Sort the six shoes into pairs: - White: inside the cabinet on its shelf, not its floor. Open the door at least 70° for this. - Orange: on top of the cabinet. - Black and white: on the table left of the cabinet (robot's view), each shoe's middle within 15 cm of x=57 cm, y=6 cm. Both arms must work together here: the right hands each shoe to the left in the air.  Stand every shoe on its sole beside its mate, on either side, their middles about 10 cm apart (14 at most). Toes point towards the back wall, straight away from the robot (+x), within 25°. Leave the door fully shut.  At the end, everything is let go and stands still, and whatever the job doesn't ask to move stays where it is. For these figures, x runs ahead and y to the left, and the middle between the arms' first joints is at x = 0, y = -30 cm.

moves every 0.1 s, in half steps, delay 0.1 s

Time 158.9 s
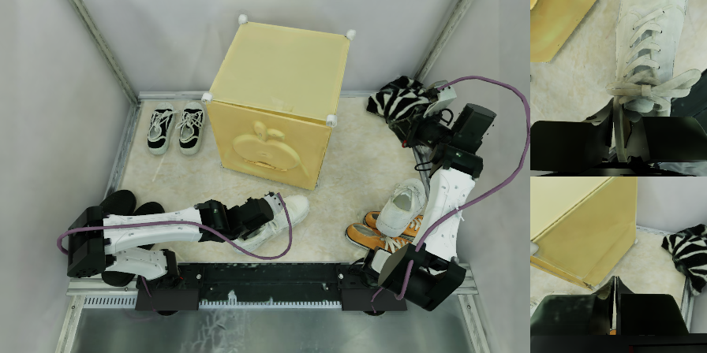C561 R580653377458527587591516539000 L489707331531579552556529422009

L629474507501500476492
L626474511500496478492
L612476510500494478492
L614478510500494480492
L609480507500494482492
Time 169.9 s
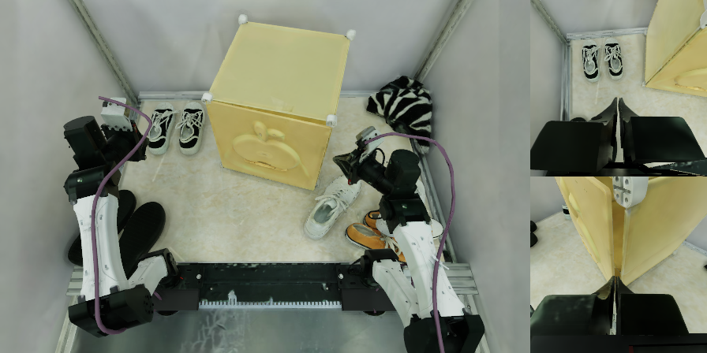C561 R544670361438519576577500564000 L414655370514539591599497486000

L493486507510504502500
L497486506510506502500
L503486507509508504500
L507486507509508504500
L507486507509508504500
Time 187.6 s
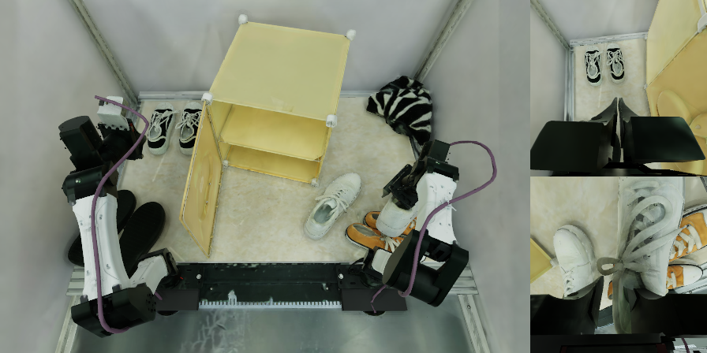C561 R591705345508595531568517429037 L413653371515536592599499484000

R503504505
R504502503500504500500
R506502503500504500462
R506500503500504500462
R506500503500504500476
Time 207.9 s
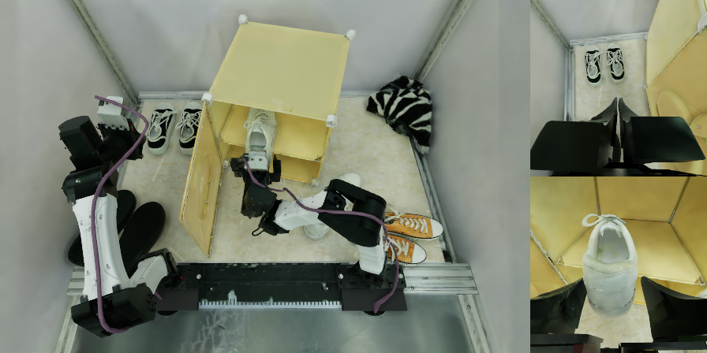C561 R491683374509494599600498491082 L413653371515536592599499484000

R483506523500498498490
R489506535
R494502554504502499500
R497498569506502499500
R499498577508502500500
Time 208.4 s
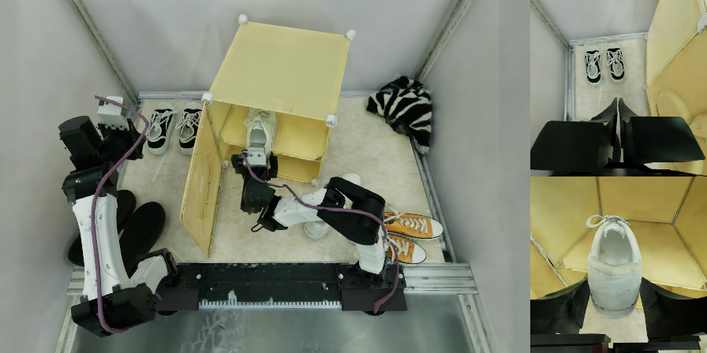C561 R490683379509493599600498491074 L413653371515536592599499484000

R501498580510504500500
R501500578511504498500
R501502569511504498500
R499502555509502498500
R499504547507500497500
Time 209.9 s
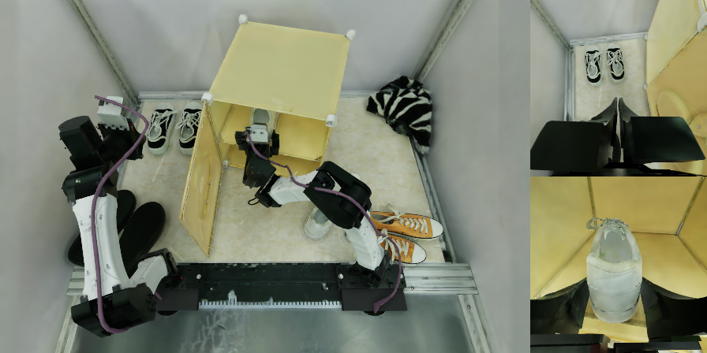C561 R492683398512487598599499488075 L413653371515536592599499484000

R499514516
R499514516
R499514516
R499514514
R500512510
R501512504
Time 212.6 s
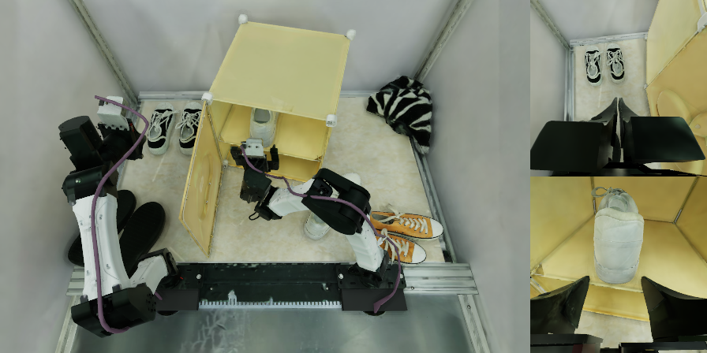C561 R492691383512498599599490488085 L413653371515536592599499484000

R532472408484498528500
R549486418479496537500
R545486437483496533500
R553486447482500537500
R556500456481500537500
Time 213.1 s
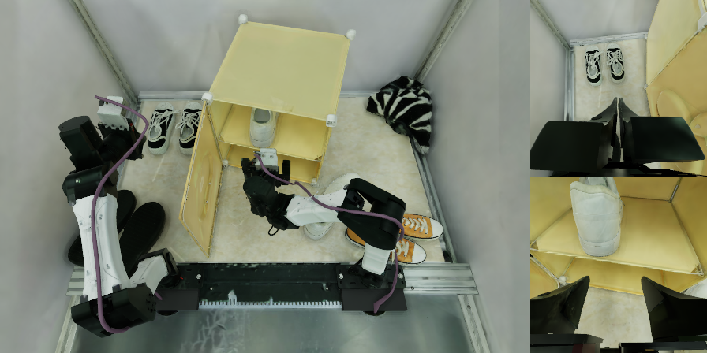C561 R499691374511510599599500489085 L413653371515536592599499484000

R565512458477502534500
R576502454474506538500
R579496452472508541500
R563496451475506536500
R564494443471510535500
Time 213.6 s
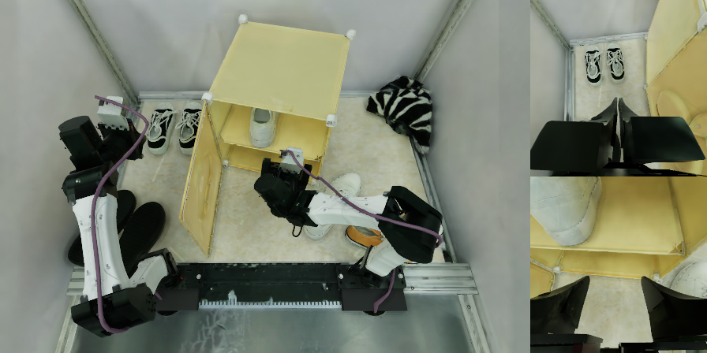C561 R514695367512533594598514483085 L413653371515536592599499484000

R564494435466514536500
R547488448476510528500
R546476444475514532460
R542468441475518534460
R530464453482516531464
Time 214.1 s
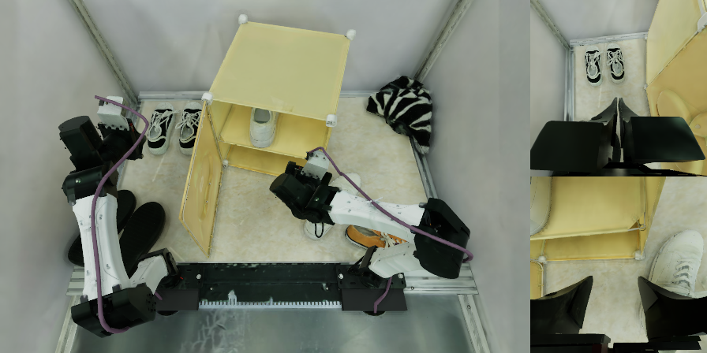C561 R525699358515553583594518471047 L413653371515536592599499484000

R535466446481520533491
R534474441480520531494
R526474452484518528500
R523474456487518526500
R518478463489518524500
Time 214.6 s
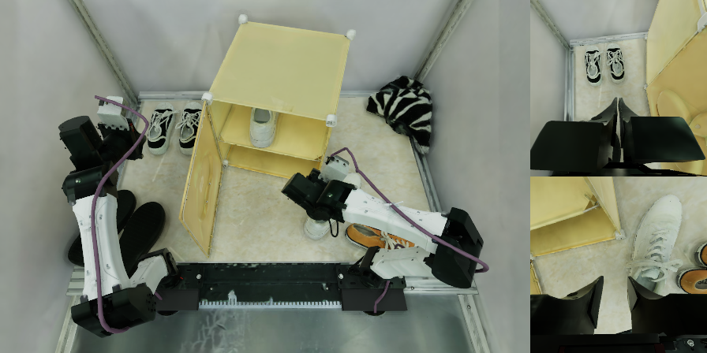C561 R533700348520569570587521455038 L413653371515536592599499484000

R515482466491518523500
R507478475496514522500
R502476482500512518500
R498476487503508517500
R497476493505506515500
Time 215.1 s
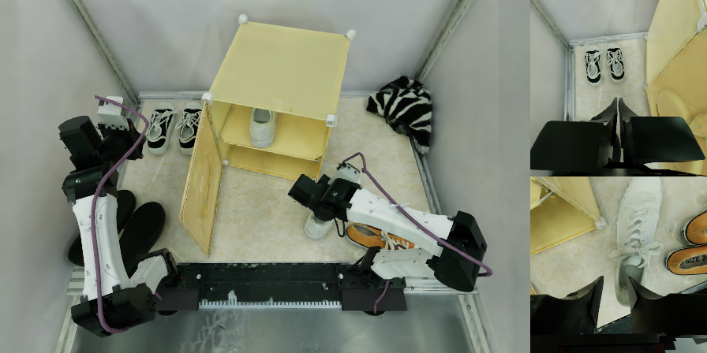C561 R538703341524578558580517443038 L413653371515536592599499484000

R496476497507506516500
R496478497508504514500
R494478499508504514500
R491476504512500513500
R486474509514498511500
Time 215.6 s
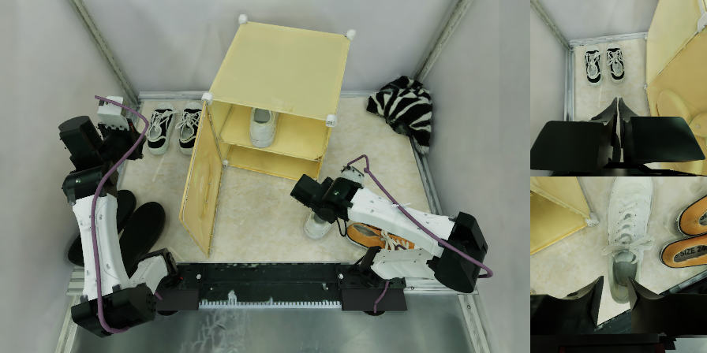C561 R540704340525581553577516439038 L413653371515536592599499484000

R486472511517496509500
R486472511517496509500
R486472511517496509500
R486472511517496509500
R486472511517496509500
R487474514515496509500
R487478512513498507500
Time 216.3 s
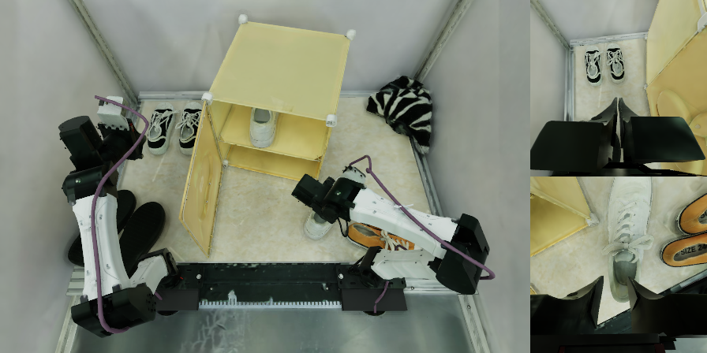C561 R539702340523580555577520439038 L413653371515536592599499484000

R489486512510498502500
R494492509508498500500
R496494509
R499496506
hold
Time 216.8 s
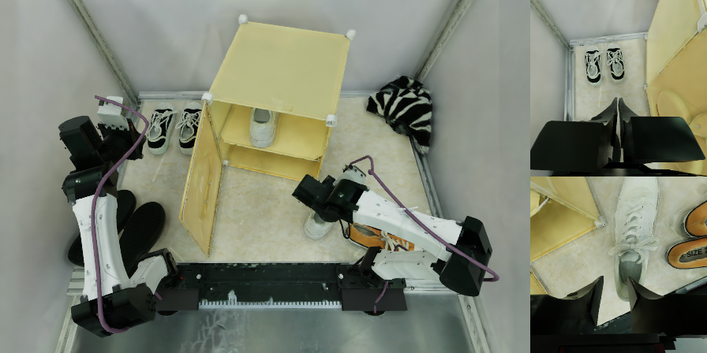C561 R538700341521578559577524441038 L413653371515536592599499484000

hold
hold
hold
R490520508
R482540517498498502500
R483562525
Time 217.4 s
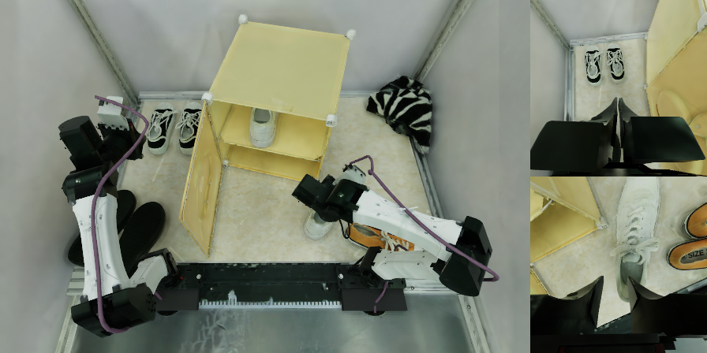C561 R536701343520577561577527441038 L413653371515536592599499484000

R489578522
R501578516494500499500
R502568511494500499500
R502558509494498501500
R505554505492498498500
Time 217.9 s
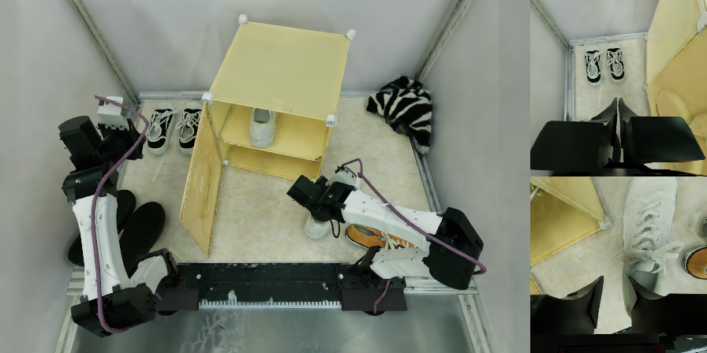C561 R534709346519576562577527442038 L413653371515536592599499484000

R510556502492500498500
R508548500490500498500
R509542494490498498500
R512542492491498496500
R514546492491500496500
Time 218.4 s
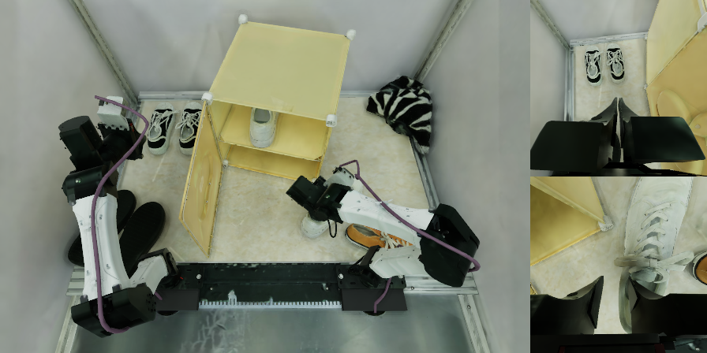C561 R534714348520576562577527442038 L413653371515536592599499484000

R514542491489500496500
R516538489489500496500
R517528487491500496500
R519524487491500496500
R519524487491500496461
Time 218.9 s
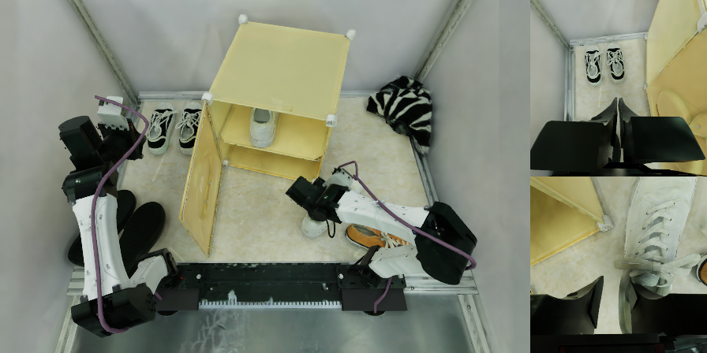C561 R534715349520576562576527442038 L413653371515536592599499484000

R519524487491500496461
R517524487491500496475
R514522489493500496491
R514522489493500496491
R514522489493500496491
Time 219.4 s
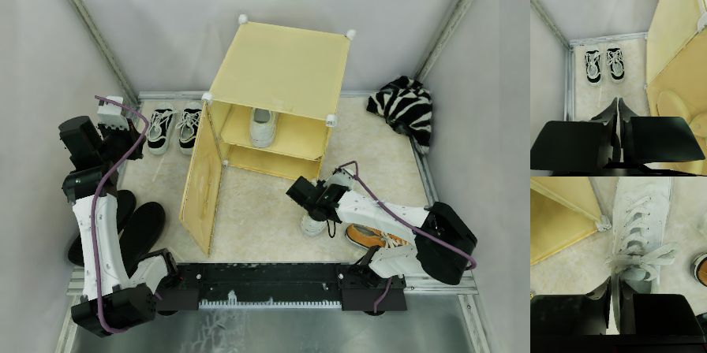C561 R535715349520576561576527441009 L413653371515536592599499484000

R513522488493500496491
R512522490493500496491
R512522490493500496491
R512520490493500496491
R512520490493500496491
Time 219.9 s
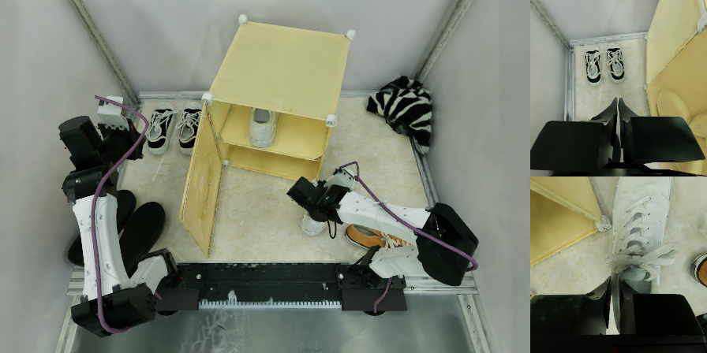C561 R535715348520576562576527441009 L413653371515536592599499484000

R512520490491500494491
R512520490491500494491
R512520490491500494491
R512520490491500494491
R512520490491500494491
R512520490491500494491
R512520490491500494491
R512520490491500494491
R516498489491500492491
R521476486492500490491
R525438485496502491491
R526402483500504490491
R521368467505504495491
R512348458512502500491
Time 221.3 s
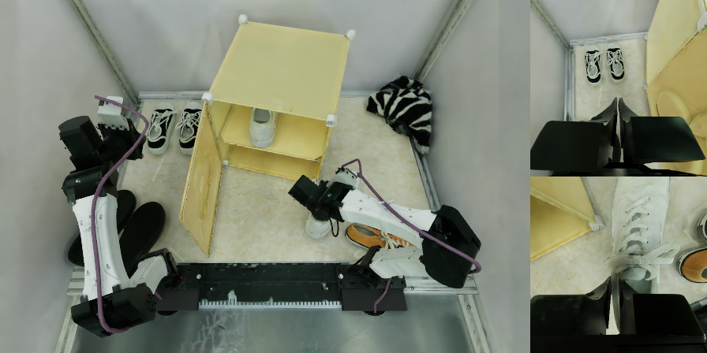C561 R538709345523578557577521440009 L413653371515536592599499484000

R506356426508494500491
R511372402501486496491
R509402402494482489491
R508422410491480486491
R503438421490480488491
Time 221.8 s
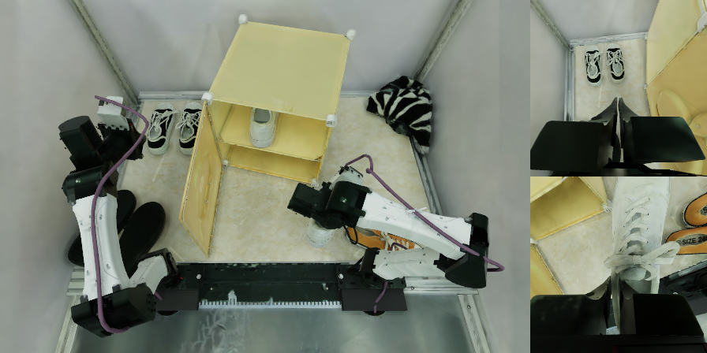C561 R532688328512580558585521452009 L413653371515536592599499484000

R483446431492474490491
R467446439497470495491
R461448452500472498491
R449444472510472500491
R440442492518474502491
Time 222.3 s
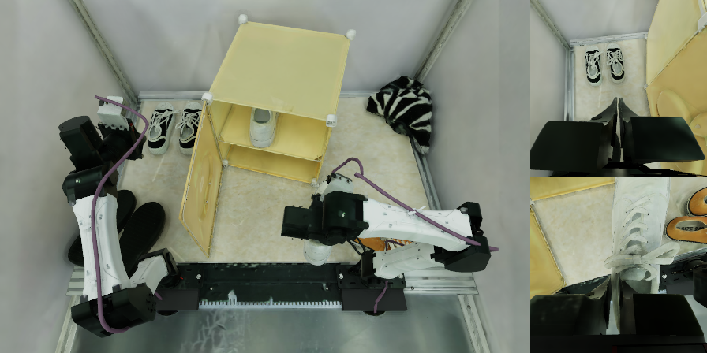C561 R524682317503583556593519468009 L413653371515536592599499484000

R436440504524474503491
R437440518531472500491
R445438530537474499491
R452440537541476500491
R458442537540480502491
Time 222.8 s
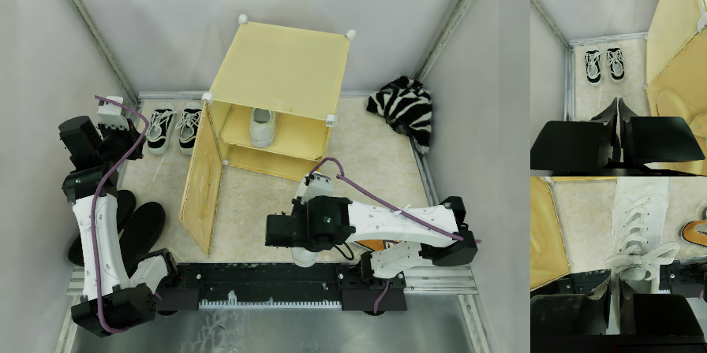C561 R512678316495578562597519484009 L413653371515536592599499484000

R471446533534484503491
R473446531532488502491
R476446530532490504491
R474448530532492502491
R474448530532492504491
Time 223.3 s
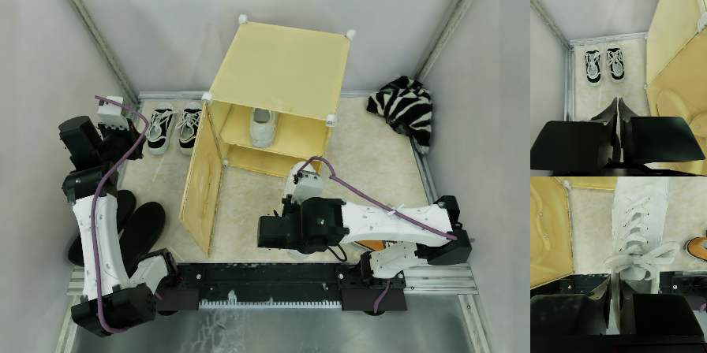C561 R509676318491574567598518492009 L413653371515536592599499484000

R474446530532492504491
R478448528529492506491
R487450524526494505491
R492456521522498504491
R496456520520498504491
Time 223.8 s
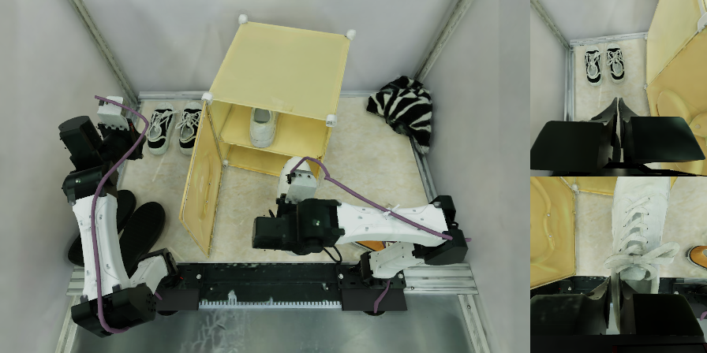C561 R507676319490572569598518496009 L413653371515536592599499484000

R496458520520500504491
R496456520520500504491
R496456520520500504491
R496456520520500504491
R496456520520500504491
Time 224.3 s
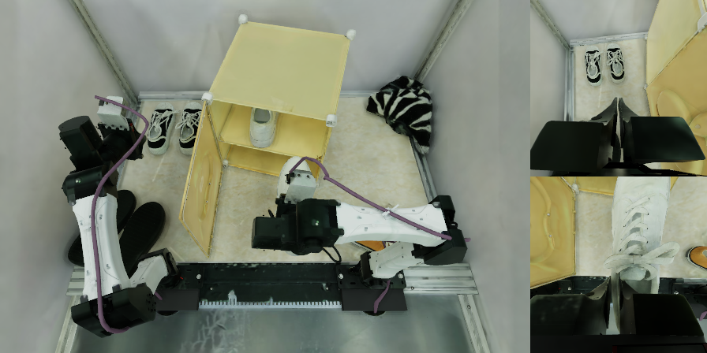C561 R506675319489572569598518496009 L413653371515536592599499484000

R498460520520500504491
R503472517518500502491
R507484516515500499491
R506492511509502498491
R505494507
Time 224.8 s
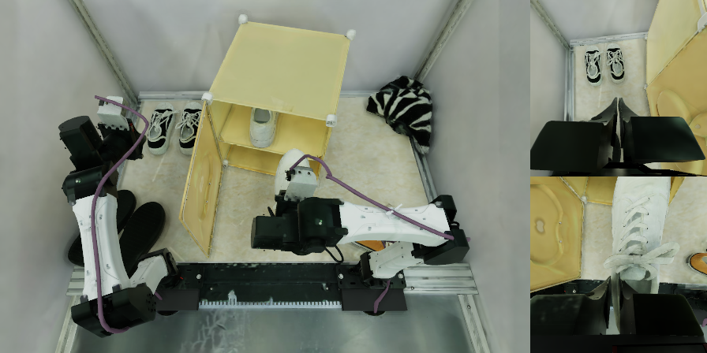C561 R506671321488566574598520498009 L413653371515536592599499484000

R504498503
hold
hold
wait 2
R494496519499498504491
R490492539501496506491
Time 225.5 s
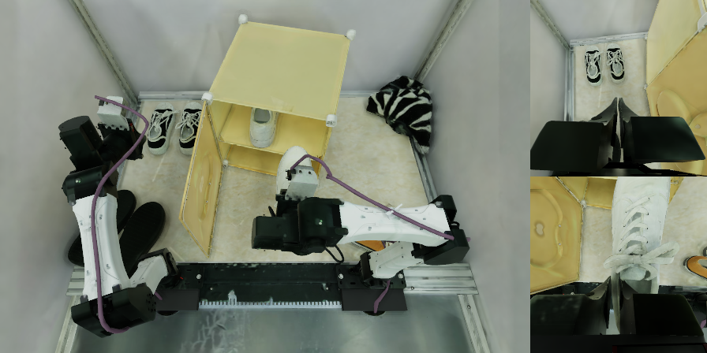C561 R506670322489565575598519499009 L413653371515536592599499484000

R491488566502496509491
R496486585504496509491
R498492575502494509491
R494502572499490506491
R488508573495486505491
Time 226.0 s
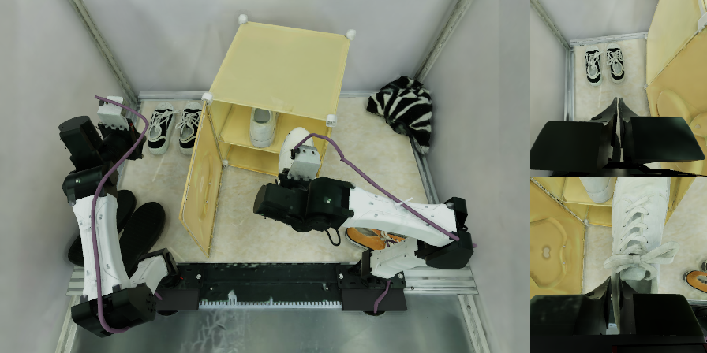C561 R508666337490560579598521496009 L413653371515536592599499484000

R482512572493486507491
R479512575495484507491
R473514574494482509491
R468516569494482511491
R467514575494482511491
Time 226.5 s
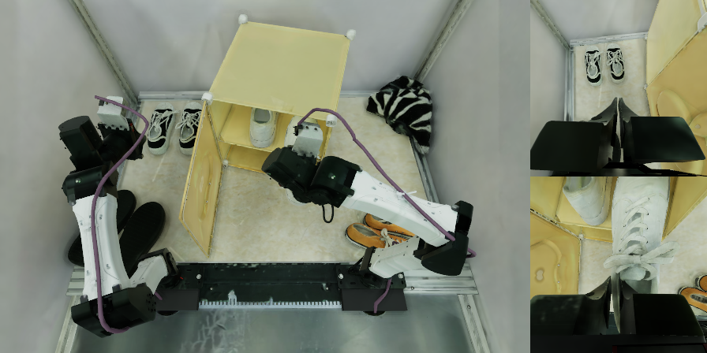C561 R512666353494561579598518494009 L413653371515536592599499484000

R464514581496482511491
R459510563497482516491
R458502567498482518491
R456494567502482521491
R456490559502482521491
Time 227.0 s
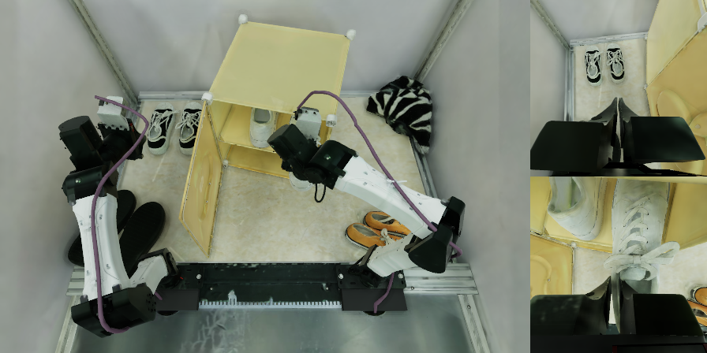C561 R515672366497564577599513493009 L413653371515536592599499484000

R456486559504484523491
R453480552505482525491
R452472550507484526491
R455478544507484526491
R455484534506484524491
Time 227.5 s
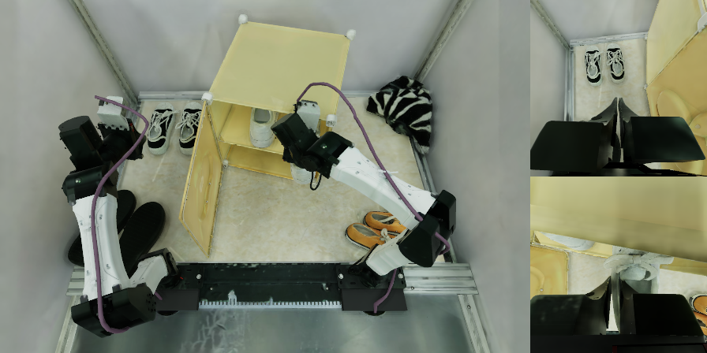C561 R515674373497565576599512493009 L413653371515536592599499484000

R454488528504484523491
R457492524502486523491
R460496519500486520491
R463498513500488520491
R464496509500488520491
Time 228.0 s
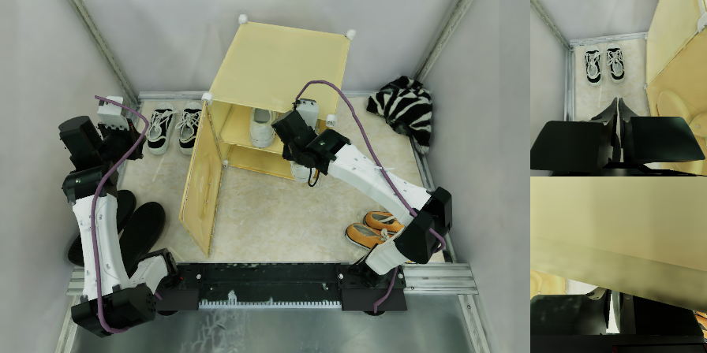C561 R515676374497566575599511494009 L413653371515536592599499484000

R464494509500488520491
R464494509500488520491
R464494509500488520491
R464494509500488520491
R464494509500488520491
R464492509500488520491
R466492508500490518491
R468494506501490516491
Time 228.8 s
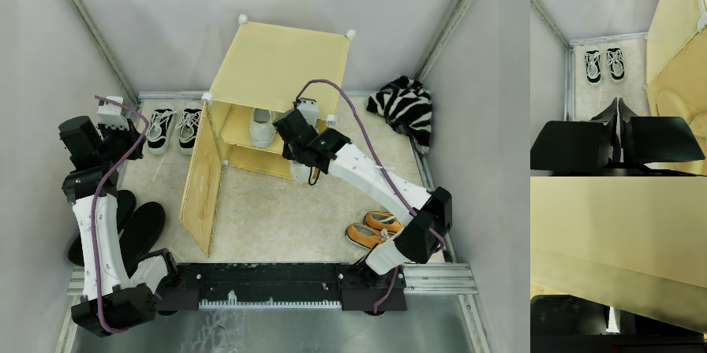C561 R514675374493567574599515495009 L413653371515536592599499484000

R475496503502492511491
R485498503503496507491
R494500501
R500504498
R503504496
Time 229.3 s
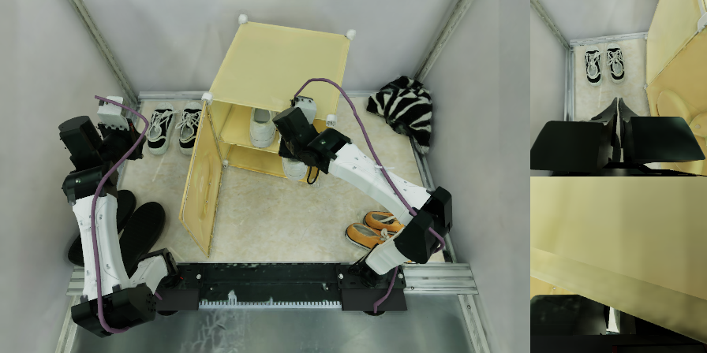C561 R510675375487566574598521499009 L413653371515536592599499484000

R505502497
hold
hold
hold
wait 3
R502498498500500498519
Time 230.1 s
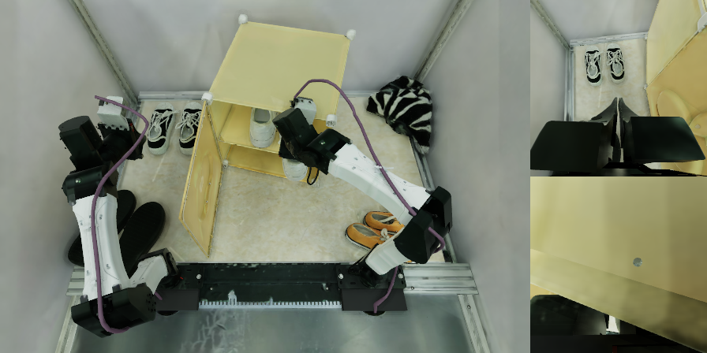C561 R511675375487566574598521499009 L413653371515536592599499484000

R504498499500500498519
R504498499500500500517
R506510489493500496500
R504516489491498496500
R504518489491498496500
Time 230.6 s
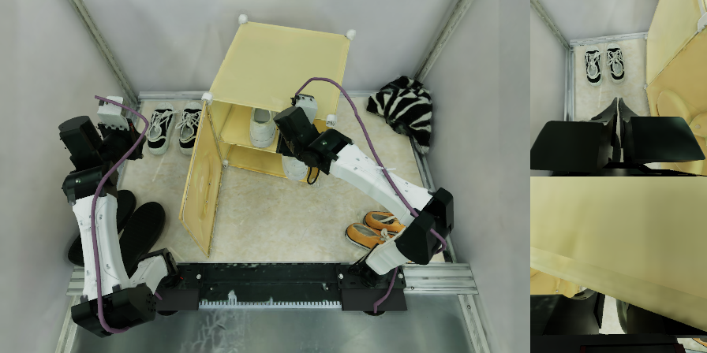C561 R510673376487563577598522499027 L413653371515536592599499484000

R504516491491500496500
R501494494501500496500
R503470496511502496500
R504440503521506498500
R505414505531510498500
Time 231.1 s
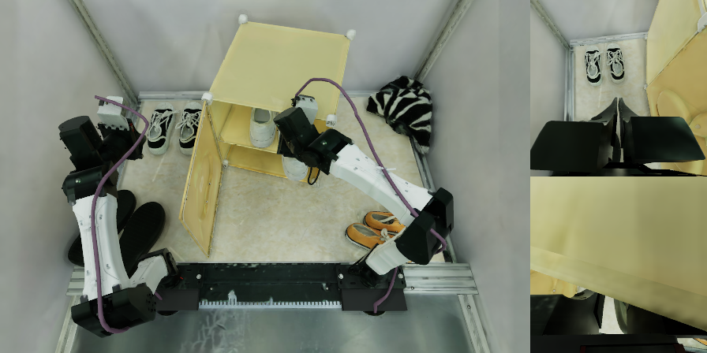C561 R511673376489563577598519498027 L413653371515536592599499484000

R506394499542510496500
R511386494550514496500
R516398471556516493500
R519410455559518491500
R521448437555520488500
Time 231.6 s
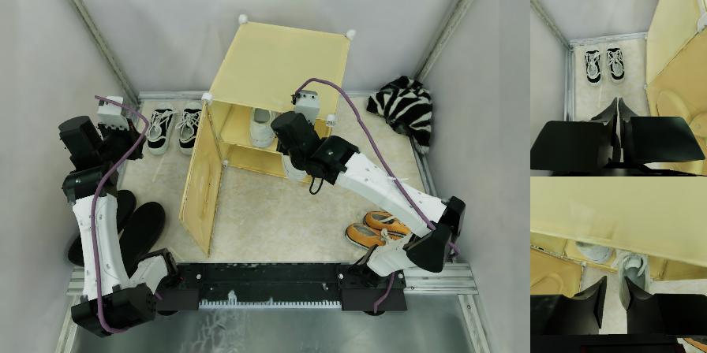C561 R511657370493542591599516500027 L413653371515536592599499484000

R522474431549520487500
R518490438541522490500
R515506442538520493540
R514518442537518499540
R515528446533514500540
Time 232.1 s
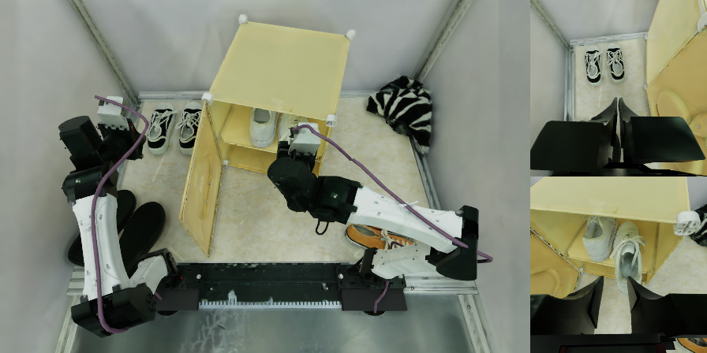C561 R513658355499519598600507499065 L413653371515536592599499484000

R514540458530512502520
R516546472527512505516
R516552481523510507506
R512550492519510506500
R510538502517510507500
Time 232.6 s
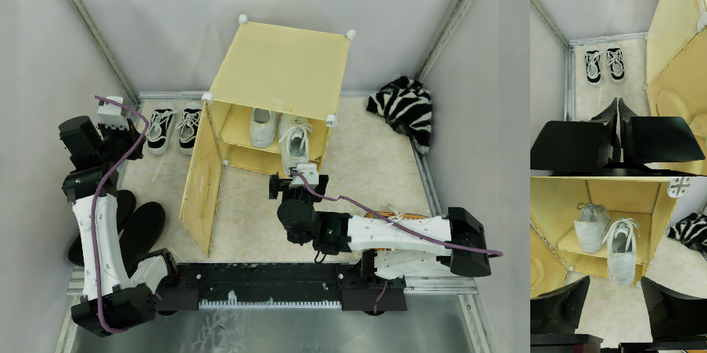C561 R516670349502505600600502498084 L413653371515536592599499484000

R507536507513508505500
R506536509510506502500
R507526507509504504500
R505514505507502505500
R505516507506502501500
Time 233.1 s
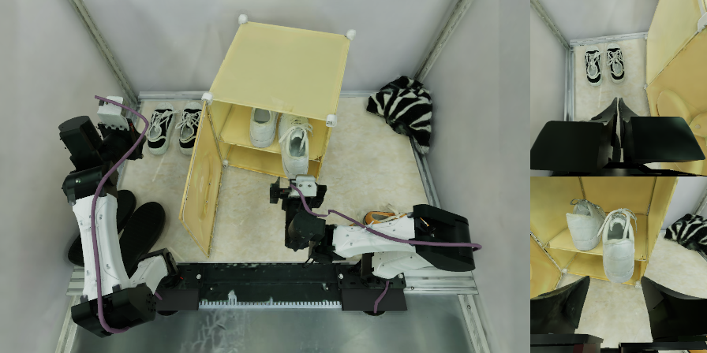C561 R516677349506499600600502494084 L413653371515536592599499484000

R505514507504500499500
R504522509
R504528509502500492500
R504530509502500490500
R502528509502500490500
